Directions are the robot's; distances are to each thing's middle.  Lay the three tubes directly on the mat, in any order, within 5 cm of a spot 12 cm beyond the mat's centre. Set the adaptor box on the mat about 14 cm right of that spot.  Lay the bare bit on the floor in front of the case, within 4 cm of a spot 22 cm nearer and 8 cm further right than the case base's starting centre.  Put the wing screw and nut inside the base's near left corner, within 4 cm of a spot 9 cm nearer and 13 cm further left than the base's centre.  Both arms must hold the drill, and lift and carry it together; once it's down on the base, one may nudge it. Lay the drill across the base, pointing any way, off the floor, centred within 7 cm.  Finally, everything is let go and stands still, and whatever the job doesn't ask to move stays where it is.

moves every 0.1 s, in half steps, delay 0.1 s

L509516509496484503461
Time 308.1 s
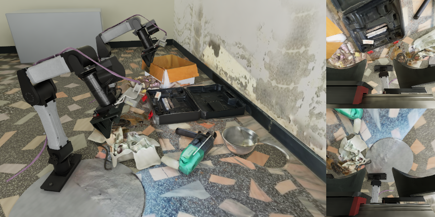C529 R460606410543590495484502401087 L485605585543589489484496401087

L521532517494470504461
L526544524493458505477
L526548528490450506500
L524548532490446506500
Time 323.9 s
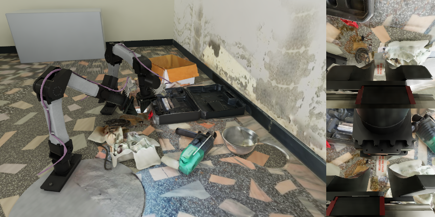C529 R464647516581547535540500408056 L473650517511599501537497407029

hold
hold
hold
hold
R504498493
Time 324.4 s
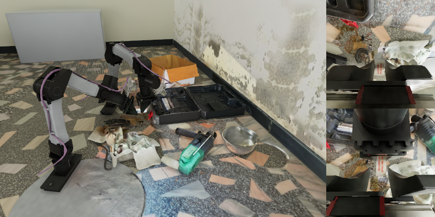C529 R465647515581547534539500408056 L473650517511599501537497407029

R504500487
R504500487500498500460
R498502490499498502460
R493502492499496502462
R492502494501496503473
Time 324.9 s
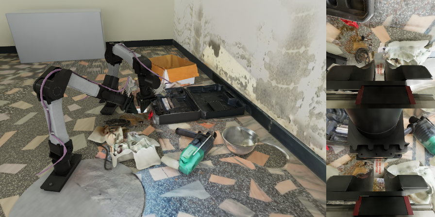C529 R466647514582546534538500407027 L473650518511599501537497407029

R492502494501496503473
R492504494501496503473
R492502494 L500500500500500500539
R492504494 L500500500501500498539
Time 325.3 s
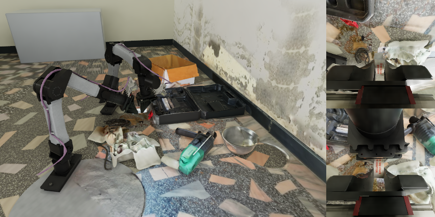C529 R466647514582546534539500408027 L473650517511599501538497407033

R493502496 L500500500501502498532
hold
hold
hold
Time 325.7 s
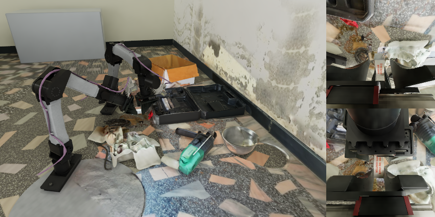C529 R466647514581547535540500408027 L473650517511599501538497407067

hold
R491502496 L501488503
R484502492 L499476502
R462500486 L498452499
R447496481 L497436496
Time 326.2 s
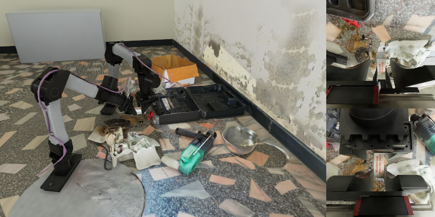C529 R464648512581547535540500408027 L473647518510599502538498407067

R453490459501506498490 L495432491495508496500
R474486440504510497490 L492438485491516491500
R507482426504516495490 L488458483491524491500
R530484426504516497490 L485468486491526491500
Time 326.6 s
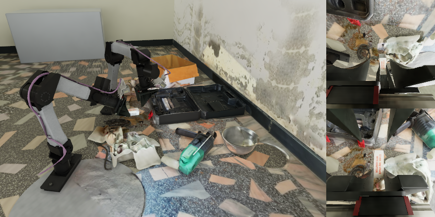C529 R457645504581546536540502408027 L473637516513599498533494406067

R545488422501516498490 L484468488489528490500
R530496448500508500490 L487470491488522492500
R522498451498504499490 L487474491488522492500
R521498443498504499490 L485482490490526493500
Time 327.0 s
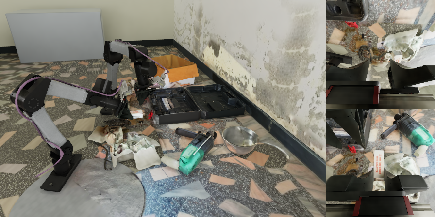C529 R463643493585544529531504405027 L472635515516599495523491403067

R528494429499506497490 L478488489492530494500
R521494452 L476494495495524497500
R517496452498502499490 L475500497496524500500
R516496445498502499490 L478506494496526500500
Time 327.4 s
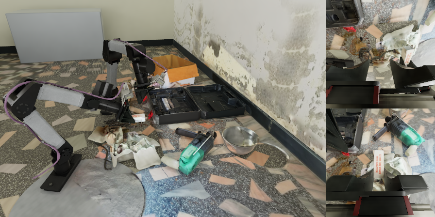C529 R467641482587543525525504403027 L472633514520597489511487401067

R520494427501506498490 L477508493496530498500
R512496452 L476506495496526500500
R506502452498502499490 L475506497497526501500
R503504444498502499490 L476510495496528500500
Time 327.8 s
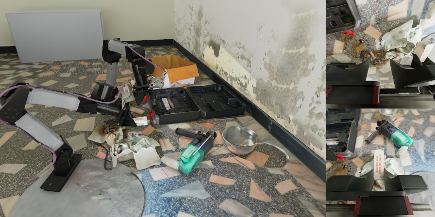C529 R470639471589540521520506402027 L472635513520597486499486401067

R506502425497506496490 L474514494496532498500
R506500452 L475510497497526501500
R501504453496502498490 L475510497499526502500
R499506444496502498490 L478514496497528501500
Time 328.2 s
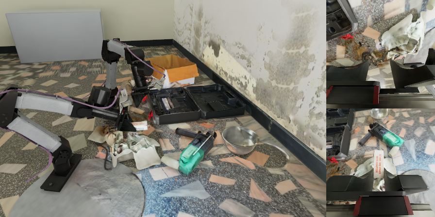C529 R471638459591538515514506401027 L471637512520597484487486402067

R497502425497506496490 L476520495498532499500
R497502452 L474516498499526502500
R493506456496500498490 L474512498499526502500
R490508448495502497490 L478514496497528501500
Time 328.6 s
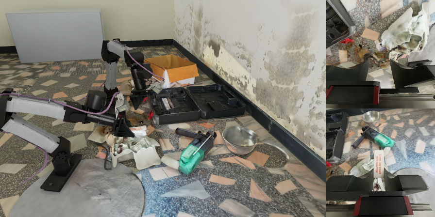C529 R471637447594534509508506400027 L470640511519597483476487404067

R486508429495508497490 L476520495498532499500
R492506454 L475514497497526501500
R488508456495502497490 L474512498497526501500
R481512448493504496490 L477514497498528499500
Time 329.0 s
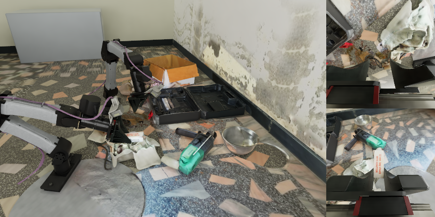C529 R469637437595531502500504400027 L470643510519596481465488407067

R475510432492508494490 L475518497498532499500
R485508457495502497490 L477514497497526501500
R482512460492502498490 L476514499497526501500
R476514453492504498490 L477514497498528499500
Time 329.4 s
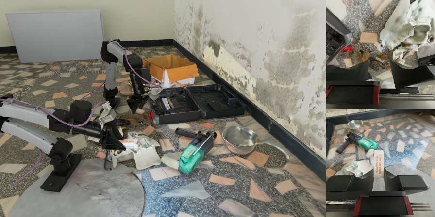C529 R465636425597525493492502400027 L470647509518596479454490412067

R469518436488510497490 L475518497498532499500
R479510461491504496490 L476512499497526501500
R477514464490502497490 L476514499497526501460
R473514455488506497490 L477516497498528499460
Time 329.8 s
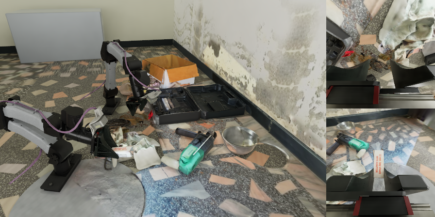C529 R460638414596520482483497402027 L469650509518596478444492418050

R466514439487512496490 L475520497498532499477
R478510463489504499490 L476514499497526501500
R482510464489502504490 L478514500497526501500
R479512456488504505490 L477516497496528498500
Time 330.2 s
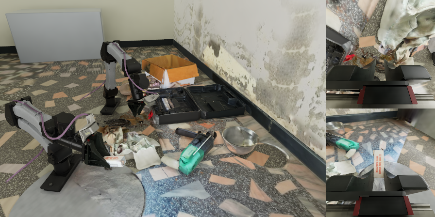C529 R454640404594517471472492404027 L469653508517596477434493425027

R471518437488510510490 L474520498496532498500
R484516461491502509490 L473512500497526501500
R491522460499500515490 L476512499497526501500
R494524448505502518490 L478516496496528498500
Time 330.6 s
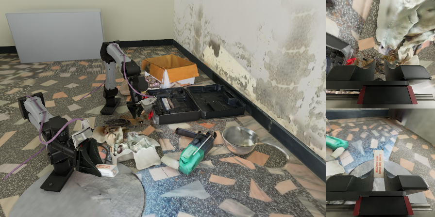C529 R449641394591519462464486408027 L468656508516595475426495433027

R490526430507506521490 L475522497496532498500
R497510425505504516490 L473524500498536499500
R503498421504502511490 L476522499499536497500
R507502426506500510490 L477520497497536496500
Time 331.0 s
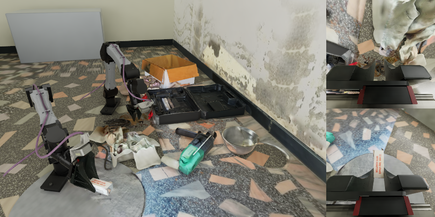C529 R446649382584533457458490410027 L468660507515595473417498444027

R505514427509500509490 L475522497497536496500
R503518426508500506490 L474522498498536499500
R500520427506500505490 L476520499498534499500
R505508445504496502490 L479514498497526501500
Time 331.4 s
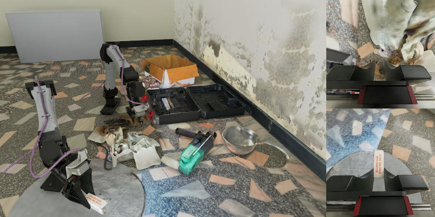C529 R444656371579543457454495411027 L467663506515595471410501457027

R505506453502496501490 L476516499497524501500
R505506458501496498490 L476516499497522501500
R503508457501496498490 L475516501499520502500
R504508464503496499490 L478512500498518504500
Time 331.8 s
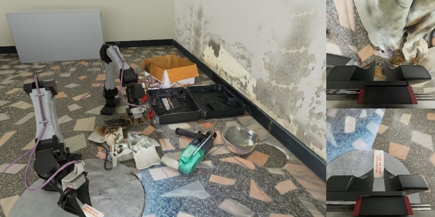C529 R443660366578546457453497412027 L467665506514595471406503465027

R507502468 L479510498496516503500
R508498470 L478512500496514503500
R508498470499496497490 L477512502498514504500
R509498473 L475510501497512505500
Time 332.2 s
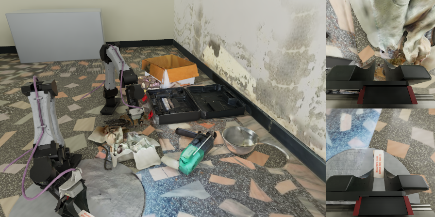C529 R442663363577547457452498412027 L467666506514594470405504469027

R509498473 L478508500497512505500
R507498472499496497490 L476510499497512505500
R510496476 L478508500497510505500
R511492478 L478508500497508505500
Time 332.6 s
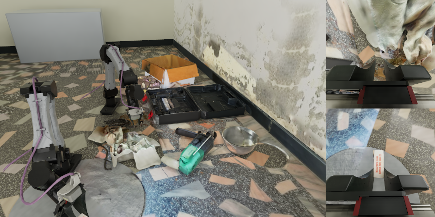C529 R441664361577548457452500413027 L467667506514594470404505473027

R511490483497494496490 L478508500497506505500
R510490485497494496490 L478508500497506505500
R512490486497494496490 L482504500497504505500
R512490486499494497490 L489498499
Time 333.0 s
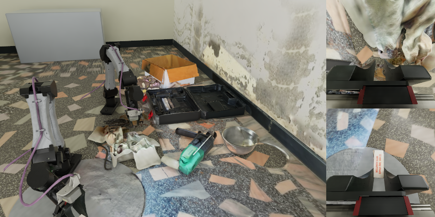C529 R441664361577548458452500412027 L465668506511595470403503475027

R510492489 L495494497
R505496494 L498494499
hold
hold
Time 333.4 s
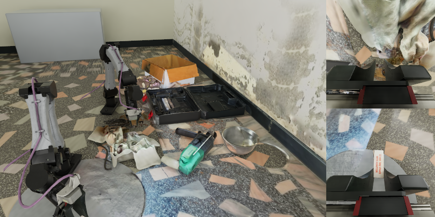C529 R442663359579547459454500411027 L464667506510594468403502476027

hold
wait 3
L502510501504514497500
L504518502506530496500
R501522498 L504538502513528502500
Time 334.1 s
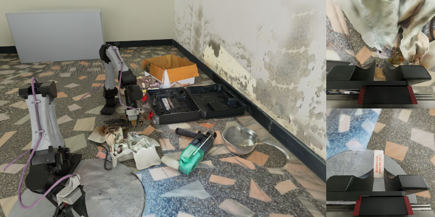C529 R443663359579547459454500411027 L464668506510594468402503478027

R501542498 L501554503514518507500
R499554502 L501566503517510511500
R495554515 L502554501513504509500
R493554523507502504490 L504542497510502507500
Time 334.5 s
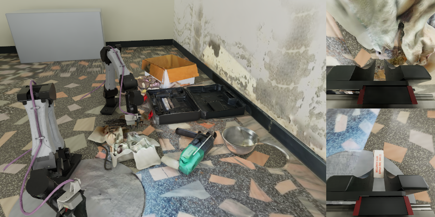C529 R443668356579545458454498411027 L463675507504596474401501488027

R494546522505502503490 L507534495508502506500
R492544521505500503490 L508532493506502505500
R494542522507500504490 L509528491507502504500
R494538522507500504490 L511524487
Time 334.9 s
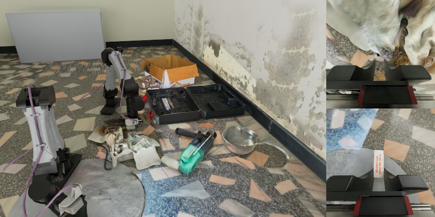C529 R443671356579545458454498411027 L463678508502597477401499488027

R494532522505502503490 L512518486504500502500
R494532522 L512518486
R494534522505502503490 L512520486504500502500
R493532523507500504490 L512518486
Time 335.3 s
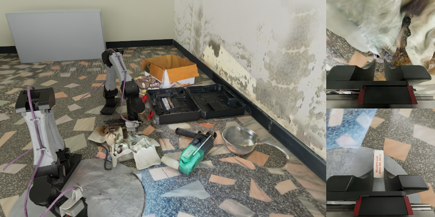C529 R444674356579544458454497411027 L463681508501598479401498489027

R493526523507500504490 L512514486
R494520522505502503490 L512508486
R494520522505502503490 L512508486
R494520522505502503490 L512508486
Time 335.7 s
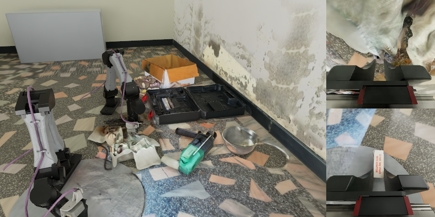C529 R443675357579545458454498411027 L463682508500598480401498489027

R494516517 L508508493
R496508507 L505508498
R498504504 L502508501
R499504502 L501508503
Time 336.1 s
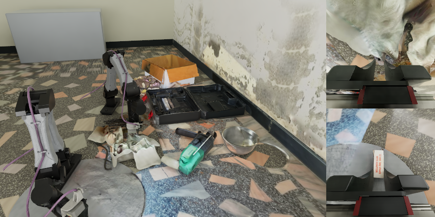C529 R443677358579546459454499411027 L464682506501598480401498489027

R497504501 L500508504
R497504501 L500508504
R497504501 L500508504
R497502501 L500508504
L498508504
L498508504
L500508504
R499502502502500501521 L500506504502500501474
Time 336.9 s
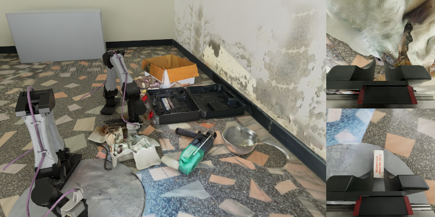C529 R443677358578546458454499411027 L464682506501598480401498489027

R499502502502500501521 L500508504502500501474
R499502502500500500519 L502506505503500499488
R505502512504494497500 L502506505503500499495
R505502512504494497500 L502508505503500499495
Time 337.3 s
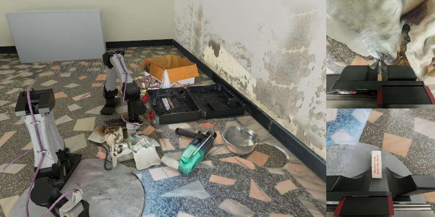C529 R441677357577546456451497413047 L463682506499598479401497489007

R505502512504494497500 L504508506503500499495
R506502510504494497500 L504506506
R505480507495494496500 L504488506498500495495
R505456504487496494500 L505468504495500493495
R506414510472496489500 L505424504483500485495
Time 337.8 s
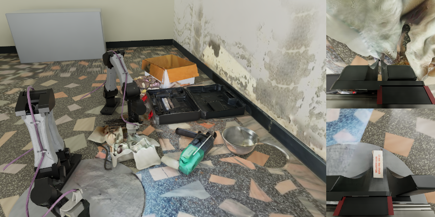C529 R442677360578547459453500412047 L463682506499598479401497489007

R509370504457496483500 L505378503471498477495
R517368515460490482500 L512372521471494477495
R522390533474484485500 L520394541478490480495
R522414546486480488500 L519436565490488488495
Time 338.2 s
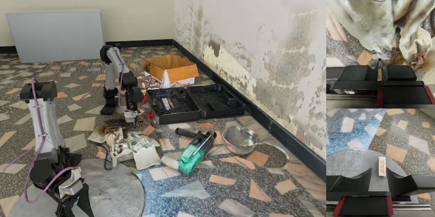C529 R443663364583536457457490410048 L465667505507594466401503489007

R516430530487484491500 L511466563499488493495
R516430535485482490500 L511472572501488494495
R516432545487478491500 L514472580501484494495
R518422554483474489500 L520472595503480495495
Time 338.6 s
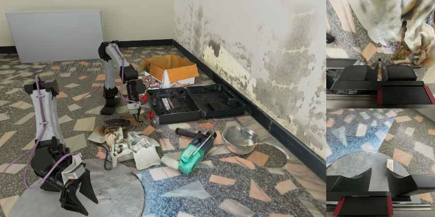C529 R445655375588534468468495406048 L469662514512593466402506481007

R516430535481480489500 L515474574501484494495
R522434537481478489500 L518480573503484495495
R527440549486474488500 L522484582504480495495
R531436560484470488500 L529484595506476496495
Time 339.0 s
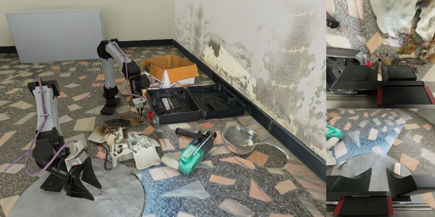C529 R447650383593530478478495402048 L473661523516593467404507473007

R523444536483480489500 L518484571504484495495
R526448533486480488500 L520486568504482495495
R532452538489476490500 L524488574505480498495
R538450550492472489500 L532488589507474499495
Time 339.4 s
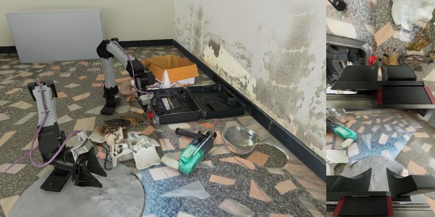C529 R452646394596526494495495400048 L479660535519594473408508461007

R528450529489482490500 L521488566504482497495
R530446526490482488509 L520486563504482495495
R537444529491480487509 L523486571505480498495
R543440539493474488505 L531486587507474499495
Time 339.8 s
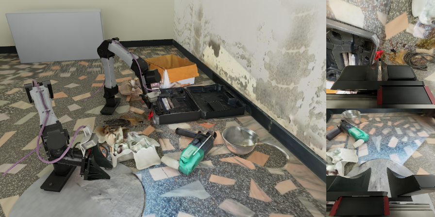C529 R456645403597524509510497401056 L484660546521595478413508451007

R535442519491484487500 L523484562505482498495
R535444519493484488500 L523482558504482497495
R538446527493480488500 L526482566505480498495
R543444539495474487500 L531482582505474498495
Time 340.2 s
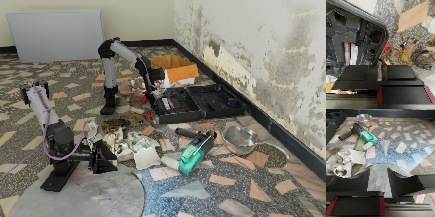C529 R460643411595522522523498403056 L488661557521596483419507441007

R535444519493484488500 L522482560504482497495
R533446523495484487500 L517482562505482498495
R536446531494480486500 L516482572505480498495
R541444544496474485500 L519482588507474499495
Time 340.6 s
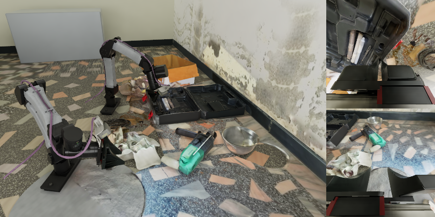C529 R464641419591520536536501407056 L491661568521597487427507433007

R533448527495484487500 L514482563505482498495
R531448528495484487500 L508482562505482498495
R532448538496480485500 L505482572504480500495
R536446549496476485500 L505482589506474501495
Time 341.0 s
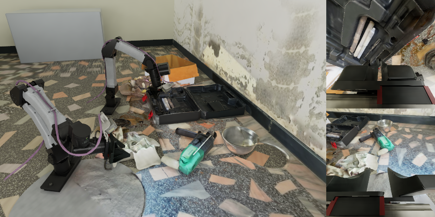C529 R466640426586518547547502412056 L492661578521597491434507426007

R530450530497484487500 L505482563504482500495
R527450531498484486500 L500482563504482500495
R529448541497480483500 L498482572504480500495
R530450557499474484500 L496484589505474503495
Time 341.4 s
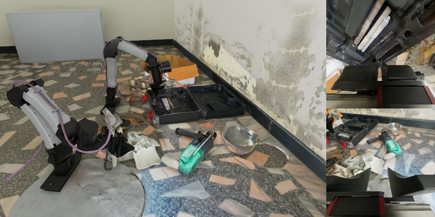C529 R469639436578515560561503421056 L493660591518598495444507417007

R525454535498484486500 L495484564504482500495
R524454536500484487500 L499488562505484503495
R525452545501482485500 L501488572505482503495
R524452561501476485500 L502492588505476504495
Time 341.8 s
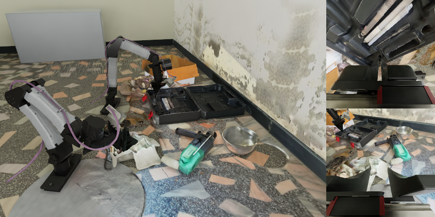C529 R470638446569513571571503430056 L493661602515599498453505412007

R522456537500484487500 L498490564505484503495
R519456538500484487500 L504494560505486504495
R518454549502480483500 L511500568504486506495
R517454566503474484500 L518508582503482508495
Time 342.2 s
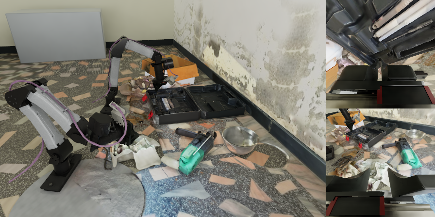C529 R470637455559510580580504441056 L494663613511599500462504408007

R517460542502484487500 L509502560502488505495
R514460545503484488500 L503520539500492509495
R512458557503480484500 L500538527497496514495
R509460567505476485500 L500554527497496521495
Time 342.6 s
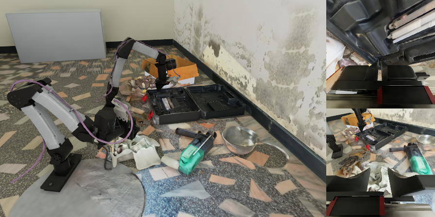C529 R468636465547507588588504453056 L496669621505600499467500406007

R503464571506474487500 L495534520499496515495
R501464572506474487500 L497504514502496505495
R500464569506474487500 L493496510
R507462546503484488500 L493496510
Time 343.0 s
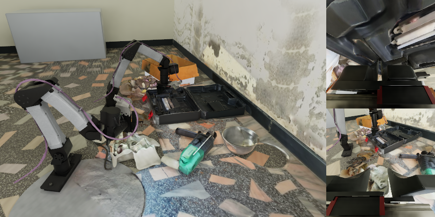C529 R465636478530504595595504470056 L496674622499600497468496405007

R509464536503490488500 L492496507
R508464533504490487500 L492496507
R509466536504490487500 L492496507
R512466530504492487500 L495496506
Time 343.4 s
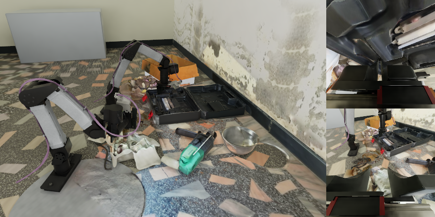C529 R462637483522504598597504478056 L496674622499600497469497405007

R515464525504496487500 L496498503
R516464521504498487500
R517464520504498487500
R520464519504498487500
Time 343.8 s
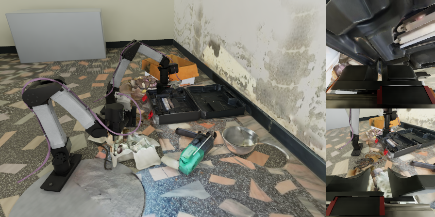C529 R460637487516503599599505484056 L495674623498600498469497405007

R520464519505498485500
R519464516505498485500
R521466512504502487500
R523464507503504488500
